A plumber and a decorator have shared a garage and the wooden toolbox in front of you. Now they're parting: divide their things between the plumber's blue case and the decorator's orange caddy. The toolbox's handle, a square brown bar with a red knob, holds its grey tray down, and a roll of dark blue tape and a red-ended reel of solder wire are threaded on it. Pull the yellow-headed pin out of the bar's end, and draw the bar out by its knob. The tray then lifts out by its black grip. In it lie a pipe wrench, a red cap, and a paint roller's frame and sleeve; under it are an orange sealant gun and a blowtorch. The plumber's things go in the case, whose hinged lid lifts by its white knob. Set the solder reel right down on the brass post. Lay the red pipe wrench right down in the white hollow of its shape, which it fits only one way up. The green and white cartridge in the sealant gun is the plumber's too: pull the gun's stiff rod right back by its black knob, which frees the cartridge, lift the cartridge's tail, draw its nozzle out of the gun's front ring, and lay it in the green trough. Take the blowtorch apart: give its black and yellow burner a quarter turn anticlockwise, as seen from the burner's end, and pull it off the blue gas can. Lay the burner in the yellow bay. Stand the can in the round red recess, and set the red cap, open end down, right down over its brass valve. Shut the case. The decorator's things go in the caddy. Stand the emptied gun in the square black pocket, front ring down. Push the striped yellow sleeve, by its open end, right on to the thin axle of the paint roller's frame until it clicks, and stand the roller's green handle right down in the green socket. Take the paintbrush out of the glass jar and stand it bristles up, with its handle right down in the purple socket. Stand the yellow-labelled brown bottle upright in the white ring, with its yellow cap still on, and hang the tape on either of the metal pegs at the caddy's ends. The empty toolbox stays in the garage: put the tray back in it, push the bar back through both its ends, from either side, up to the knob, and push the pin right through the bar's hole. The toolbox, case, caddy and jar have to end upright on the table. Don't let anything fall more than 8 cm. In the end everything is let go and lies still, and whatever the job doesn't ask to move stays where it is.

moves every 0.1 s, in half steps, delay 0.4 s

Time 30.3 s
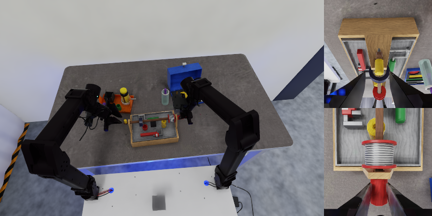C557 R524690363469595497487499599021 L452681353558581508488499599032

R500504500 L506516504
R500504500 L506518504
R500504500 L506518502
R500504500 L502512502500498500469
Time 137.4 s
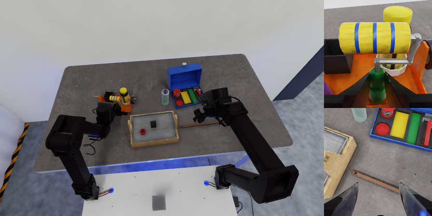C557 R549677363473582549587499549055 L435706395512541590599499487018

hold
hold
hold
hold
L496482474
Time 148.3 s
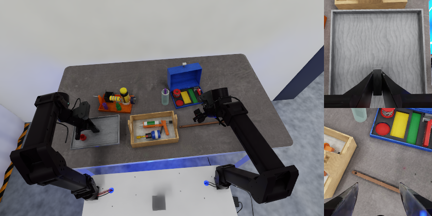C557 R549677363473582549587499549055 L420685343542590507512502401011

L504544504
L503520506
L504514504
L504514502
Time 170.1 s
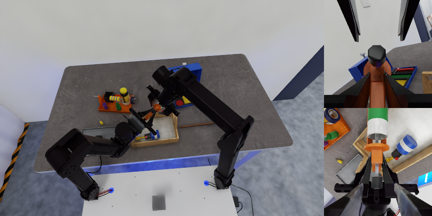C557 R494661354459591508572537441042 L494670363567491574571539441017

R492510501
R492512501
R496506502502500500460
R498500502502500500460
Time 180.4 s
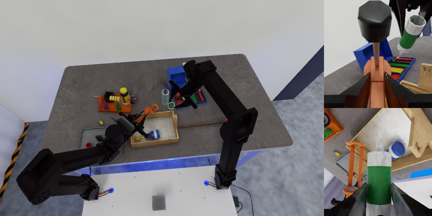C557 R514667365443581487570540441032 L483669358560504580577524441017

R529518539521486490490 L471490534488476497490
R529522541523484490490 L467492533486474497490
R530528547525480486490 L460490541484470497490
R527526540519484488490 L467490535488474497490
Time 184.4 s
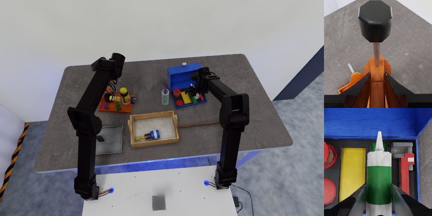C557 R553706415488589544597500526032 L420672412444570544559497581017

L494516498494498503490
L494510496494498503490
L495508494496500504490
L495510494494500503490
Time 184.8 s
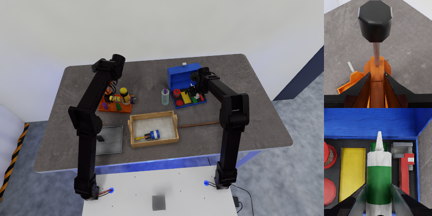C557 R553706415488589545597500526032 L419675413444571542558497582017

L496508496496500504490
L496504496
L496506496
hold
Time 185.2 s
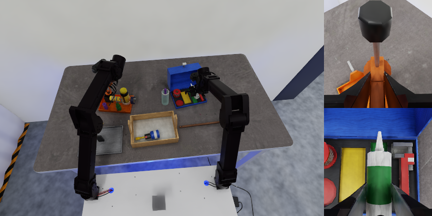C557 R553706415488589544597500526032 L419676413444571542557497582017

L498496500
hold
hold
hold
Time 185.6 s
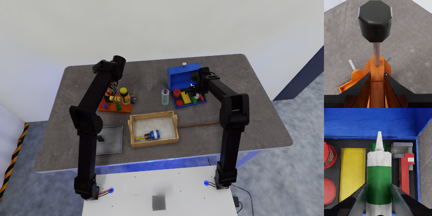C557 R553706415488589544597500526032 L419677412443572540557499582017

hold
R500522500494500498490 L500510500
R500542500488502497490 L502520500
R500548500490502497490 L502528502
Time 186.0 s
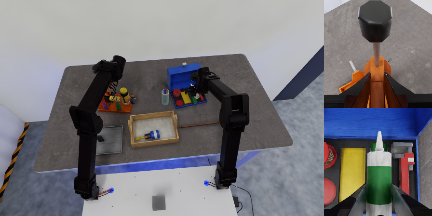C557 R553706415488589545597500526032 L419677412442571540557500582017

R500538498494500498490 L502528502
R500524502 L502532502
R500520500 L502532502
R500512500 L502518502
R500506500 L502514502
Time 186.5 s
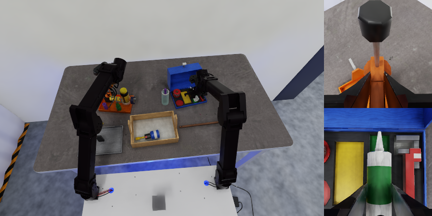C557 R553713415489591540597501526032 L419681412442571540557501582017

L502514502
R500504500 L500516502
R500504498 L502514502
L500506502
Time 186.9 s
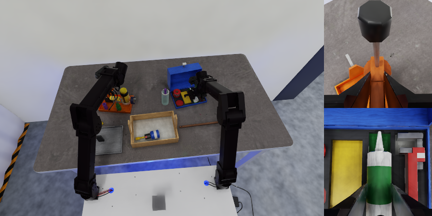C557 R553715416489591540597501526032 L419687412442571540557501582017

L500506502
L500510502
L500510502
L500504502
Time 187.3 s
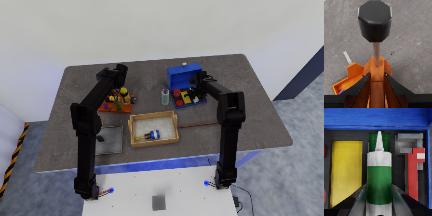C557 R553716416489591540597501526032 L419690412442571540557501582017

hold
hold
hold
R500502498498502500514 L500502500500500498520
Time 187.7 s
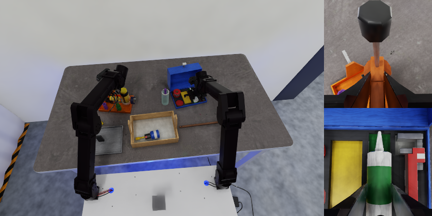C557 R553716416489591540597500526032 L419691412442571540557500582017

R500502498498500500512 L500502500500500498520
R500502498500500500510 L500502500500500498516
R500496502
R502464494 L517478489
R505434484 L532456479
R500412472502496500500 L545436470
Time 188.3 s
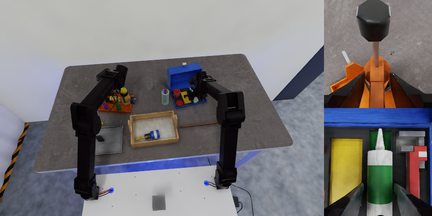C557 R552717415489592539597500526042 L418691412442571540557500582034

R497410464500490500500 L545430466
R479432460502480498500 L528444450504506500500
R461454459504470498500 L515458435510512501500
R461474465502470500500 L512464447514514501500
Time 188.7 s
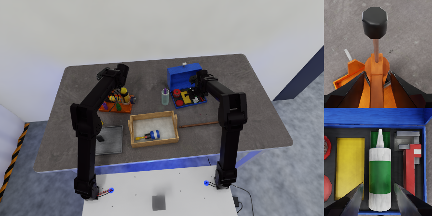C557 R553710413489591539597500526042 L422686410443571541558499582035

R455478464500468500500 L516468453518518499508
R451476464502466500500 L515476443520522502508
R452478468502470500500 L512476453518520501505
R447480467500470500500 L519472459520522500505
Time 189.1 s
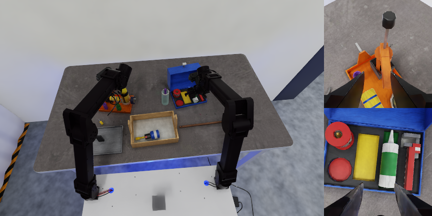C557 R549698406486591539593498537042 L427676400446570546561496579035

R441482465498468500500 L520476451520522502505
R443482467498470502500 L522478456518520501500
R440482471498470502500 L521476460520520500505
R436482471498470500500 L522478456520522502500
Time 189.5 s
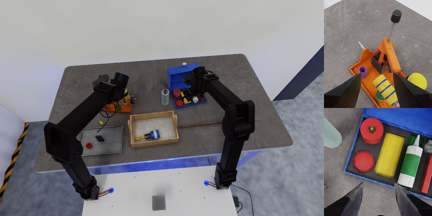C557 R541695401479591537585498553042 L429672390451565558570488571042

R434484470498470502500 L522476458518520501500
R432492468496470502500 L525474460520520502505
R434494468494470501500 L526478454520520504505
R435494466494470501500 L524476456520520504500
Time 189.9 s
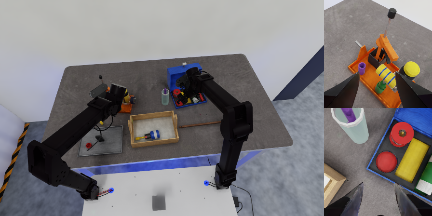C557 R532693395475592531575498567042 L432669381459558571578482560048

R435498462494470501500 L522474454520518504505
R433502462494468501500 L524474450522520504500
R437502465492470501500 L522476454520518504500
R441506461492470501500 L524474448520520504505
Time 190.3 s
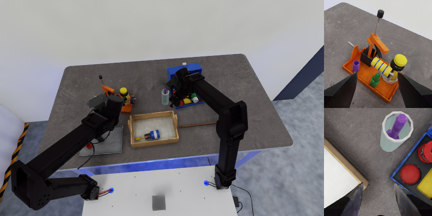C557 R519692389470592523561500579042 L437665371469549582585476546053

R442508455492468501500 L527474440520522504505
R447506458494472501500 L522478448518518501500
R453506458494472501500 L518478447518516501505
R455508456494470500500 L521478438518518501500
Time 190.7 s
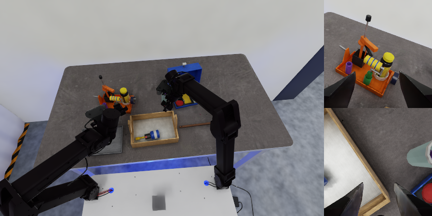C557 R506692382466593512543503590042 L442661361481536591591472530058

R458510454494470500500 L519476439518518501500
R458514446494466500500 L509484467512510503500
R459516440494464500500 L503494490
R468510453494472501500 L500496498
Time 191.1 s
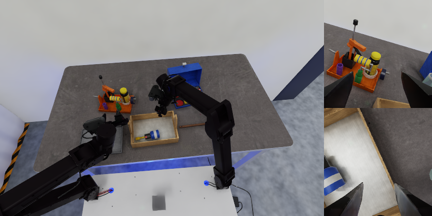C557 R498694375466594504529506596042 L446658351492527596594471516063

R476510452496472502500
R482512452496472500500
R480514448496472498500
R485508465496482500500
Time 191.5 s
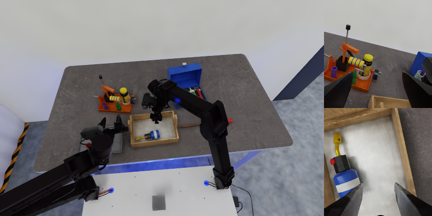C557 R489698365468595494507509599042 L448655344499519598595471507066

R492508471496486500500
R496508474496486500500
R493508469496484500500
R494506473496486500500
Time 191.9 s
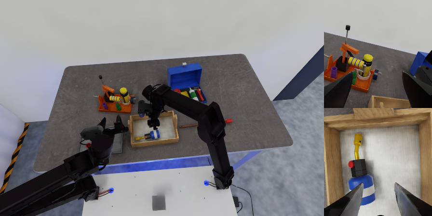C557 R486700358470595489492510599042 L448655344499519598595471506066

R496504478496490500500
R496506478496490500500
R496506478496490500500
R496506478496490500500
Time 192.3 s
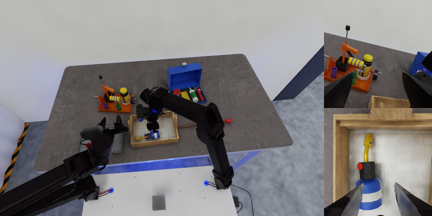C557 R484701353473595486483510598042 L448655344499519598595471506066

R497504482496492500500
R499502488496496500500
R501500492
R501500492
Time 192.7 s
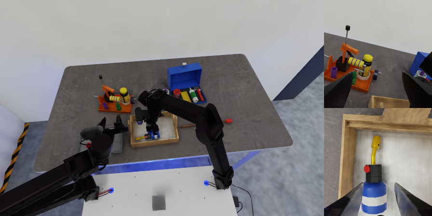C557 R484702351474595484479510597042 L448655344499519598595471506066

R500500494
R500500494
R500500494
R500500496
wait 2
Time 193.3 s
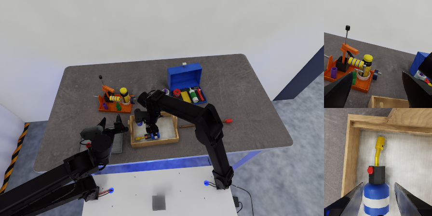C557 R483703349475595483476511596042 L448655344499518598595471506066

hold
hold
R494520496502500500500
R489536493506500500500
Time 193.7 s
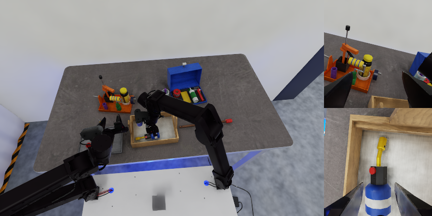C557 R483703348475595482476512596042 L448655344499518598595471506066

R486534497508500503500
R488528501508500503500
R490526505508502501500
R490524503508502501500
R492522501506502500500
R494518503
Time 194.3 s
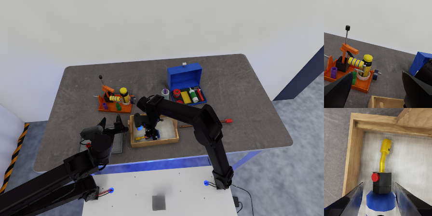C557 R482709346475595482474511596042 L448655344499518598595471506066

R496512504
R496512504
R496516502
R496518502
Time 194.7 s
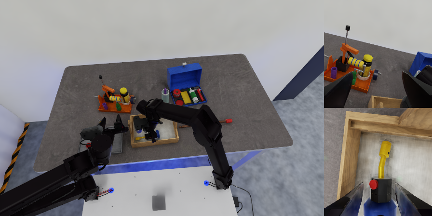C557 R481712346474595485474508596042 L448655344499518598595471506066

R498512502504502498460
R498506504504502498460
R500502504502502498472
R500502504502502498472
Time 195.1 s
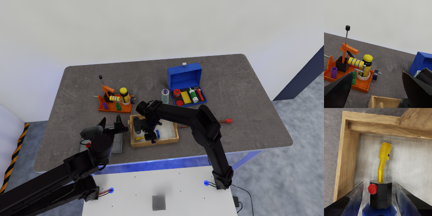C557 R480715346473595485474508596042 L448655344499518598595471506066

R500502504502502498472
R500502504
R500502504
R500502504
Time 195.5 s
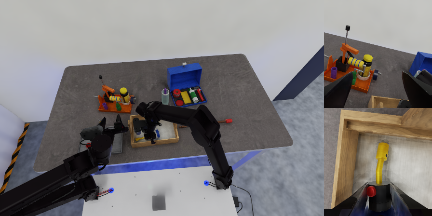C557 R480716345474595486474507596029 L448655344499518598595471506066

R500502504
hold
hold
R513478507
R523454512
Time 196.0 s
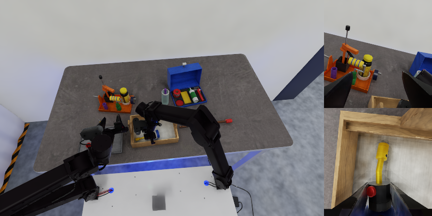C557 R480716346474595486475507596029 L448655344499518598595471506066

R525428512
R514410505
R508420497500496506490
R510424495498500504490
R512420497496502504490
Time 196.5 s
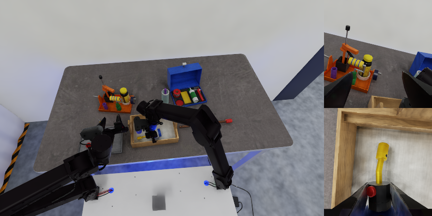C557 R483712347476596487476507597029 L448655344499518598595471506066

R510420499496504504490
R509440507494518503490
R509460515490532505490
R506470523488540505490
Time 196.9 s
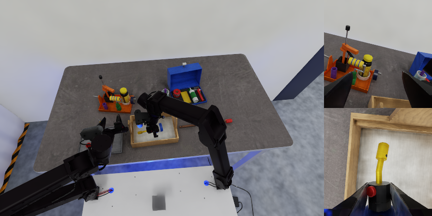C557 R484699349476596488477506597029 L448655344499518598595471506066

R504472524487542507490
R500476520487542507490
R503478516487542507490
R503478518487544507490
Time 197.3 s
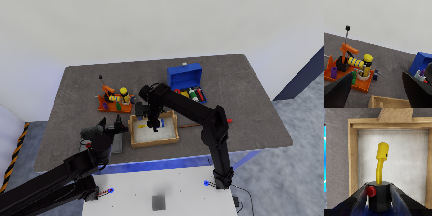C557 R487690352475596490490508599029 L448655344499518598595471506066

R503474518489544509490
R502472520489544509490
R503470518491542509490
R504468518491542509490
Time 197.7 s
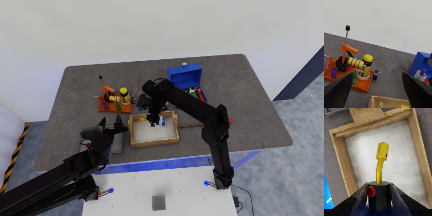C557 R488688356472596492513512598029 L448655344499518598595471506066

R504468518491542509490
R506468521493544509490
R506468519493544507490
R506468521493544507490
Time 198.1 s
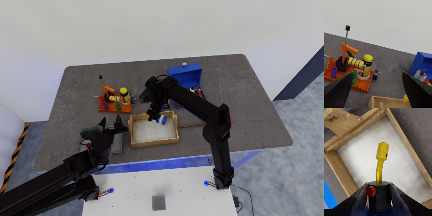C557 R490686361469595495543518589029 L448655344499518598595471506066

R508468523493544507490
R510470521493542507490 L529508508
R510470519494540505490 L557514515
R505474512496528506490 L551512512
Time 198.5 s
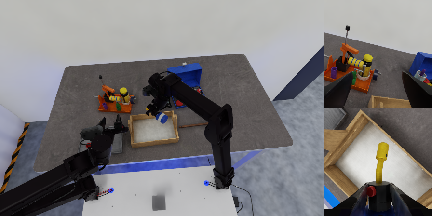C557 R492683365467595500565523573029 L448655344499518598595471506066

R505476512498524506490 L549506512
R505480514496526506490 L559508515
R507476517496528506490 L569514516
R506478519496528506490 L569512516
